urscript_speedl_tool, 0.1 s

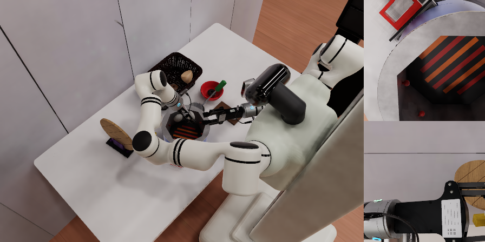R 90 977 615, -98 1 -22, 1 100 0, 51. L 29 1020 651, 37 91 19, -46 0 89, 39. Camera 1202, 0 85 53, 100 0 0

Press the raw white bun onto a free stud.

speedl(in_tool([-0.001, -0.003, -0.001, 0.00, 0.00, 0.00]), a=5) # right
rq_move(42) # right
speedl(in_tool([0.031, 0.018, 0.102, -0.05, -0.02, 0.05]), a=5) # left
rq_move(255) # left
